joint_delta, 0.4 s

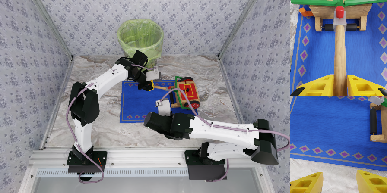R joints 72 73 55 -50 36 56, 175 -75 170, 66 11 -74, 15 -99 -1, 39. L joints -35 118 103 -50 28 46, 361 -37 155, 5 -60 -80, -100 -6 -2, 14. Camera -112 -2 853, 50 0 -87, 0 -100 -1

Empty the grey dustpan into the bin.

R500500500500500500501 L503505498504509498486
